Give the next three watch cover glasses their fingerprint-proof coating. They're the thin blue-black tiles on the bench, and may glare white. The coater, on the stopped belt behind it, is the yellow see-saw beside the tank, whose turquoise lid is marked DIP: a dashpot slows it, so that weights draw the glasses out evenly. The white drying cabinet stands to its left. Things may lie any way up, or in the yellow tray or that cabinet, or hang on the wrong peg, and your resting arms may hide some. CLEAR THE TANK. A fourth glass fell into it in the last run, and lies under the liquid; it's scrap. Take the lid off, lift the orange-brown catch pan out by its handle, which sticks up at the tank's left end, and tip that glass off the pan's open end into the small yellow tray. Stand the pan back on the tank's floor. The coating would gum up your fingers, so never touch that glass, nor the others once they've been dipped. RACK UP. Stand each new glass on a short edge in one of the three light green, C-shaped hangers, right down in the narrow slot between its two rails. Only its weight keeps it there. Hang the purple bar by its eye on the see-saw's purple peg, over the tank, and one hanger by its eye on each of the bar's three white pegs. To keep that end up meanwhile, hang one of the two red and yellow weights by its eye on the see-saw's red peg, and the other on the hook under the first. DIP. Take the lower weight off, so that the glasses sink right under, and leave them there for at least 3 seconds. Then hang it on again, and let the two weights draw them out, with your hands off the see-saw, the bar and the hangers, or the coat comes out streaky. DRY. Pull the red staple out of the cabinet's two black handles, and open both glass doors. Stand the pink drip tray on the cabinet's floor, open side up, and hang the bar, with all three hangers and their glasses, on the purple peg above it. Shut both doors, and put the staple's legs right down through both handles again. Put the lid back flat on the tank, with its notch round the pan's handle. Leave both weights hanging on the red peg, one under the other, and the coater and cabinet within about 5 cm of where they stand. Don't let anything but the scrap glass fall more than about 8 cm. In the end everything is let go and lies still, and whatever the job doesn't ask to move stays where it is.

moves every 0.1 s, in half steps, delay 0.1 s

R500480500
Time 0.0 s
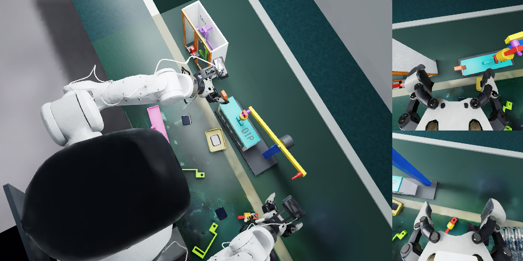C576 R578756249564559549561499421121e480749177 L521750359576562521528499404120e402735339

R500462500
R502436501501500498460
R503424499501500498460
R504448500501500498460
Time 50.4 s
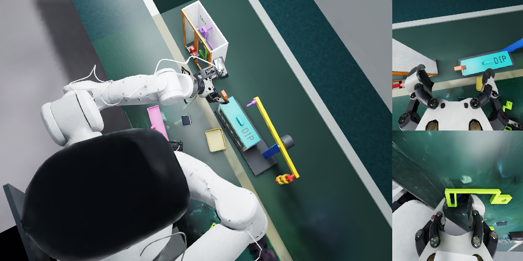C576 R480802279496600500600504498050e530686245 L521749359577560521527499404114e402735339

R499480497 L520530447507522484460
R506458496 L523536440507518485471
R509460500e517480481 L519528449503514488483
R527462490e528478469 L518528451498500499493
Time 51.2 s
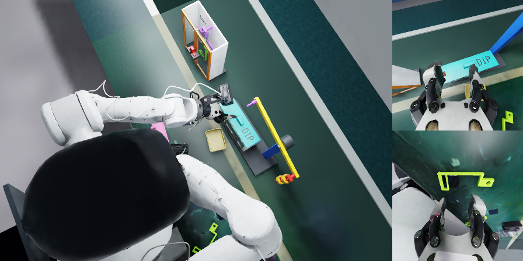C576 R487790274496600500600504499053e537677237 L530759340584551517519502402060e404739330

R557478462507496499500 L516506470493484510500
R557480462508498497500 L514506474493484510500
R558482460512496499500 L513508477492482512500
R558484460510496498500 L513506477493484510500
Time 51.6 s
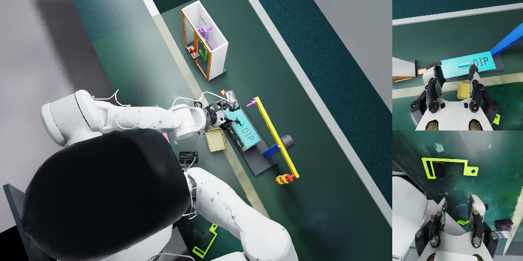C576 R497786267495600507600504503050e542669225 L532761335576559526532500405060e413743325

R558486459508496497500 L513506477493484510500
R558484459510496498500e517474415 L513508477492482512500
R558484459510498498500e515478414 L513506475493482510500
R554484459509498500500 L509502484496490505500
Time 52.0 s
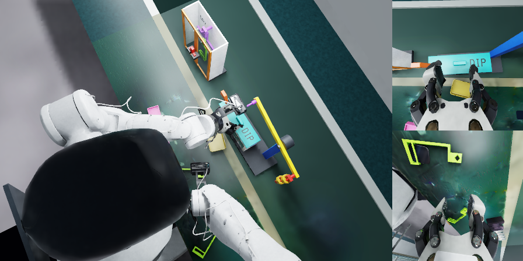C576 R509783259496599514600503507050e546663210 L534762331567567533545499411060e422745320

R556484460510496498500 L506500492
R554486463510498498500
R535490476
R530492483505500498500 Le500502485
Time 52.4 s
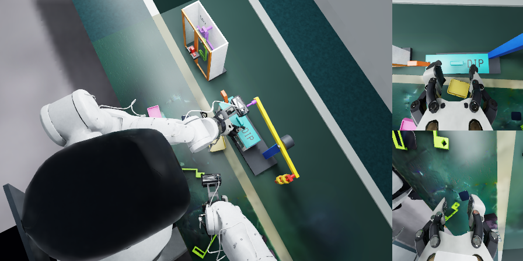C576 R518781251495598520599503510050e546658196 L535762329565568533547498412060e425745318

R527492484505498498500e497494454 Le499502484
R529492480504500500500e495496454
R523492484504500500500
R520494489
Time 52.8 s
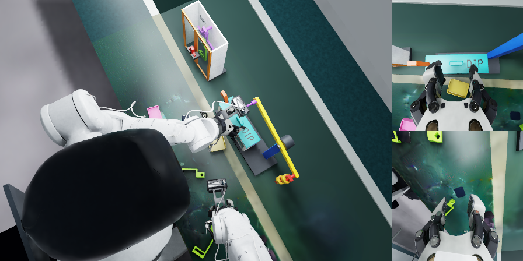C576 R523779248495597523599502512050e545657189 L535762329565568533547498412060e425746317

R515494491503498499500
R514494493
R517496492
R516496494503500497500
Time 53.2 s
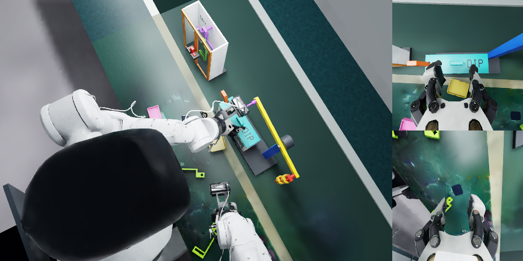C576 R525779245495597525599502513050e544655186 L535762329565568533547498412060e425746316

R515496496
R508496497
R504498500
hold
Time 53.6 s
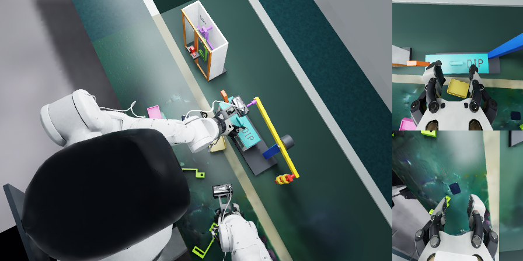C576 R528778244496597526599501513050e544655184 L535762329565568533547498412060e425746316

hold
L506514507
L511526509
L508528510
L507522508
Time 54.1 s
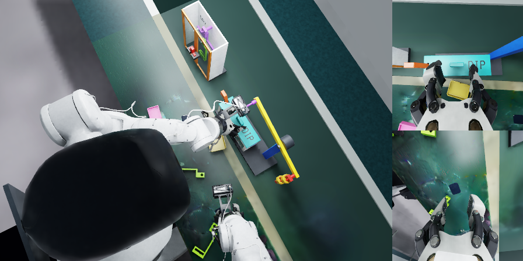C576 R528778245496596526599501513050e543655184 L536765330565568533547498412060e425746316

L508516506
L507514503
L505508502
L505508504
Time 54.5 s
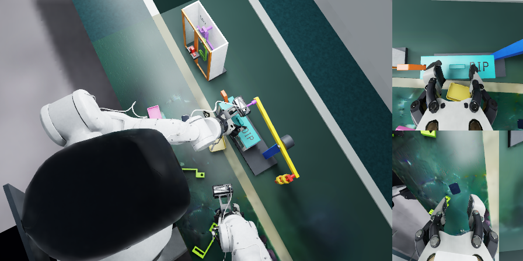C576 R528778245496596526599501513050e543654184 L537769331565568533547498412060e425746316

L507508503
L507510503
L507506503
L504502502502502501492
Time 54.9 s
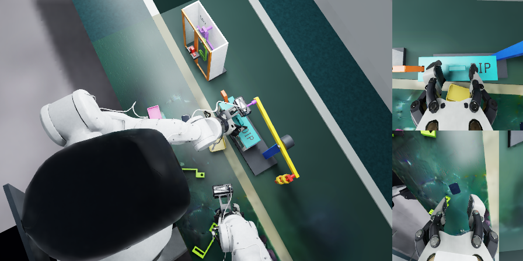C576 R528778245496596526599501513050e543654184 L538771332565568533547498412060e426746316

L502498501503502499492
L502498501501500498484
L502498501500500500484
L500500500500500500484
